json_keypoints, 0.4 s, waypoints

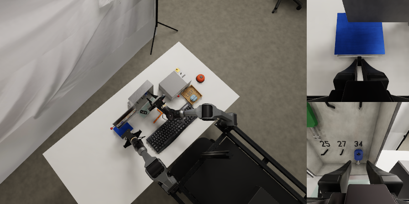R 522 -13 111, 95 2 -32, 3 -100 1, 37. L 422 287 23, 47 2 -88, 3 -100 0, 10. Camera 189 252 1434, 21 -19 -96, -68 -73 -1
{"right": {"points": [408.2, -15.9, 148.9, 521.1, 15.4, 110.5, 522.6, -41.9, 110.8]}, "left": {"points": [365.0, 285.0, 128.6, 422.4, 272.3, 22.9, 421.5, 302.2, 23.1]}}

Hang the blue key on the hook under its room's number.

{"right": {"points": [424.5, -14.7, 149.7, 537.5, 16.5, 111.6, 538.9, -40.6, 111.6]}, "left": {"points": [342.7, 284.1, 128.0, 399.0, 276.5, 21.8, 398.3, 296.5, 21.9]}}
